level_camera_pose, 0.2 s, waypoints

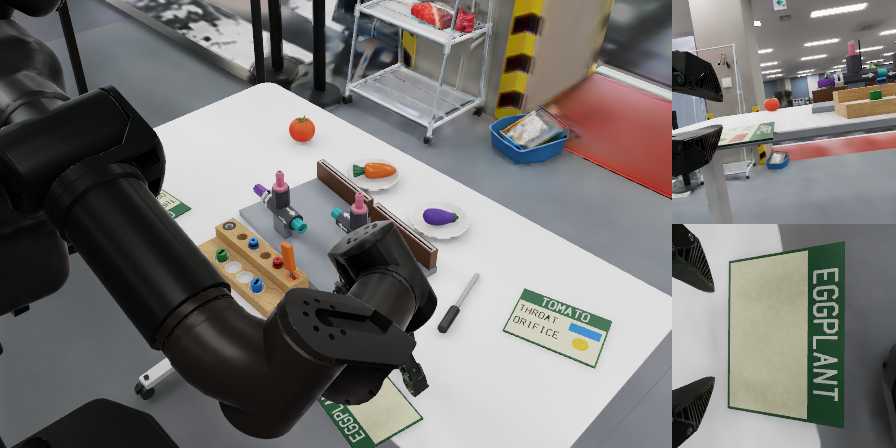R 104 874 677, 22 97 14, -53 0 85, 85. L -475 843 1010, 74 10 66, -16 99 4, 26. Camera 890, 0 64 77, 100 -1 0
R526718419522597514447500585085 L381711502574510566484599504026

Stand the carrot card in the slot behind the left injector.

R526719419522597514447500585084 L379715501573504568494600501026
